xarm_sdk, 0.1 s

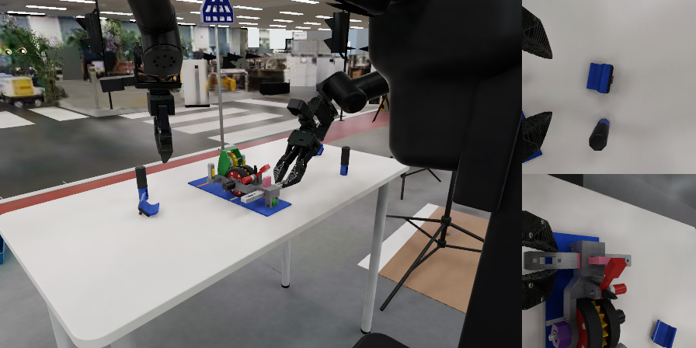R 358 -49 48, -1 70 -71, 100 1 0, 22. L 537 205 139, 5 0 -100, 91 -40 5, 67. Camera -232 644 403, 65 -68 -34, -72 -70 0
right.set_servo_cartesian([358.4, -48.9, 47.9, 179.8, -44.8, 90.9])
right.set_gripper_position(197)
left.set_servo_cartesian([537.1, 205.0, 138.7, 177.4, -1.3, 66.2])
left.set_gripper_position(598)

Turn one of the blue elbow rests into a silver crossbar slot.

right.set_servo_cartesian([358.3, -48.7, 47.8, 179.9, -44.8, 90.9])
right.set_gripper_position(0)
left.set_servo_cartesian([540.8, 225.8, 123.4, 177.9, -6.1, 63.1])
left.set_gripper_position(605)
